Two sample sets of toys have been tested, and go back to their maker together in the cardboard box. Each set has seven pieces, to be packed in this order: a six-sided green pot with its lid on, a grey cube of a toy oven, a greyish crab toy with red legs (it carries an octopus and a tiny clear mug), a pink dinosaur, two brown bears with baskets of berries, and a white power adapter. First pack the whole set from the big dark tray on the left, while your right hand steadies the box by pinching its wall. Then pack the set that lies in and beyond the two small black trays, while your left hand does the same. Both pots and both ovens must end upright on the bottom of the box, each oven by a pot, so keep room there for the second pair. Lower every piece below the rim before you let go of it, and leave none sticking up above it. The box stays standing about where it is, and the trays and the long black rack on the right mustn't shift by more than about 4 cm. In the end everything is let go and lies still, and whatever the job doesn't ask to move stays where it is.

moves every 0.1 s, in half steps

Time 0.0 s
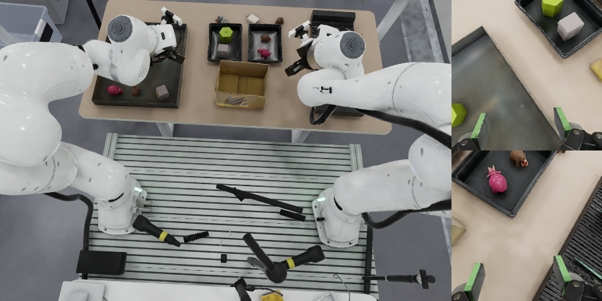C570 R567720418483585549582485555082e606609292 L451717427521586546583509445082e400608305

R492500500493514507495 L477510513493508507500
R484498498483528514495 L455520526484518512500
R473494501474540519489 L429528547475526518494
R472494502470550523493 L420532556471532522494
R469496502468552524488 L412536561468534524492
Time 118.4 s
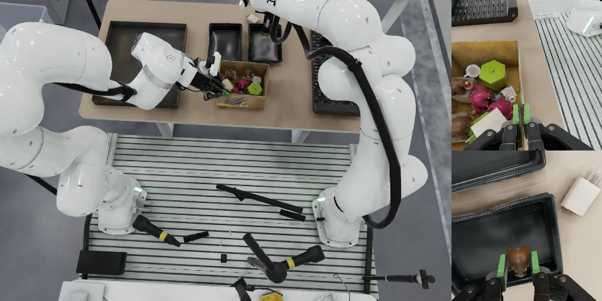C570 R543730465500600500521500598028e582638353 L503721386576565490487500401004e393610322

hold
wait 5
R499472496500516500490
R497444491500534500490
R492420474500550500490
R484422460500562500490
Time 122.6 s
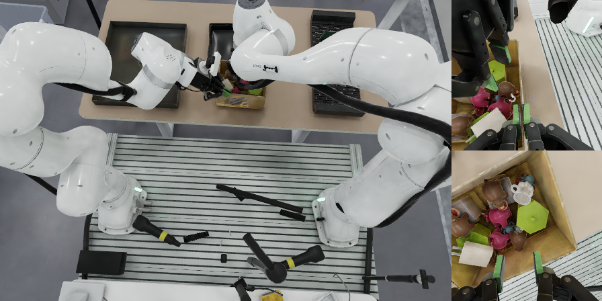C570 R518716392502600498587497451036e592612311 L503721386576565490487500401003e393610322

R511470558504484499520
R513490590509474497520
R516506622510466496532
R516508633511462498523
R517510638510462499514
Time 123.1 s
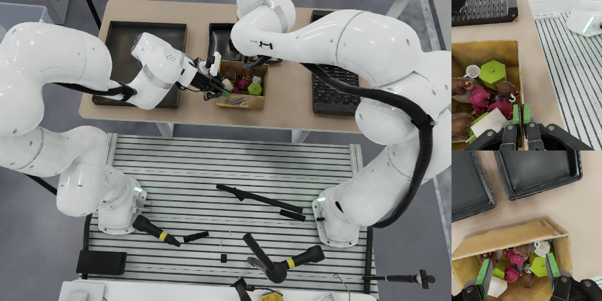C570 R522715420503600507598499478068e586616322 L503721386576565490487500401003e393610322

R517516635510462499505
R513528633510462502500
R513532633511462503500
R514538632510462505500
R512538629510462505500
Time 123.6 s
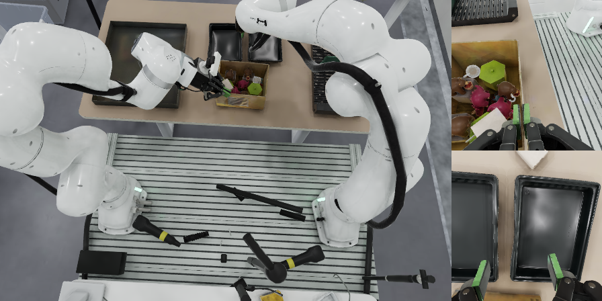C570 R528723455498599517599500514071e580629340 L503721386576565490487500401003e393610322

R509538629510464505500
R510536630510464505500
R509534623510464505500
R508532616510466505500
R505522584506476503500
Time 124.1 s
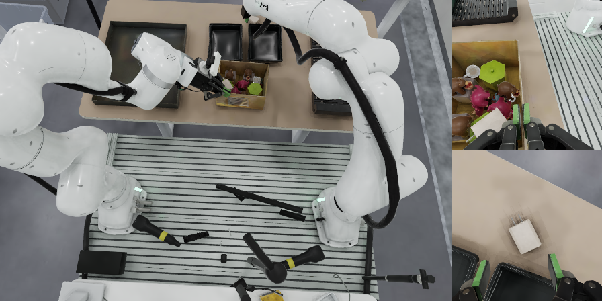C570 R532734487488597523589500545071e580649360 L503721386576565490487500401003e393610322

R501512557503484503500
R496500523501492501500
R497498506
R497498497
hold
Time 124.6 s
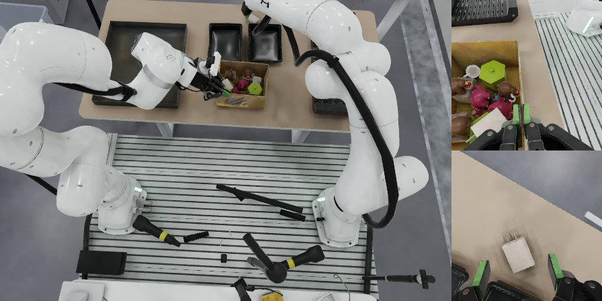C570 R531735492486596524587500549071e580657364 L503721386576565490487500401003e393610322

hold
hold
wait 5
R499522501500502500500
R496546501501504501500
R494550503
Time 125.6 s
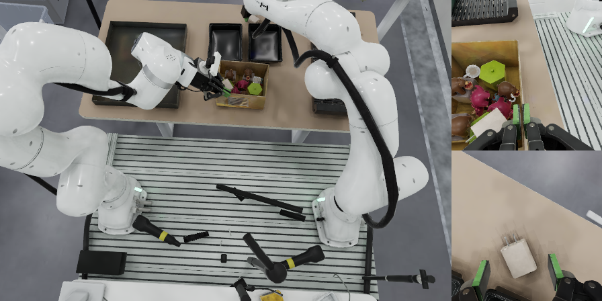C570 R531740492486596524588501548071e580657365 L503721386576565490487500401003e393610322

R496534501
R500508500500500500460
R500500500500500500460
R500500500500500500460
R500500500500500500460
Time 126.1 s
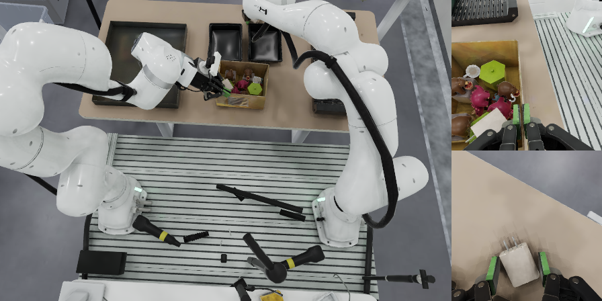C570 R531743492486596524588501548044e580658365 L503721386576565490487500401003e393610322

R500500500500500500467
R500500500500500500477
R500502500500500500482
R500502500500500500482
R500502500500500500482
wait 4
R500484500
R500466500
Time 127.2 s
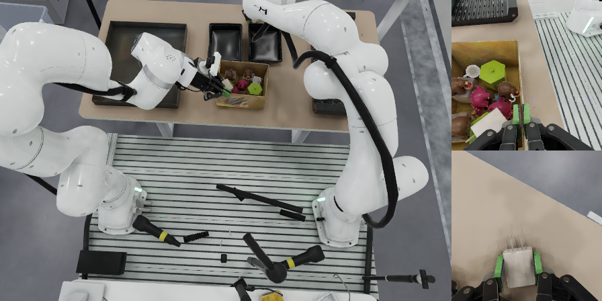C570 R531743492486596525588501548034e580658365 L503721386576565490487500401003e393610322

R500444500
R500434500
R500462500
R500488500
hold
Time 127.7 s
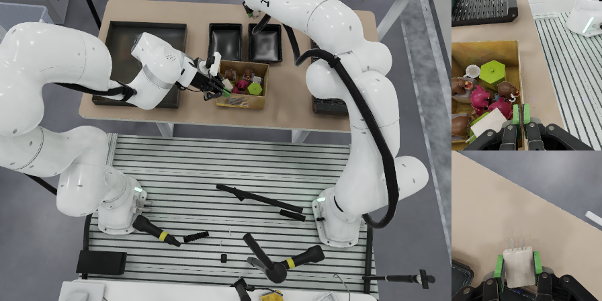C570 R531733492486596524588501548034e580655364 L503721386576565490487500401003e393610322

R500496503
R501494501
hold
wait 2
R498488466500494497490
R496476435500486497490
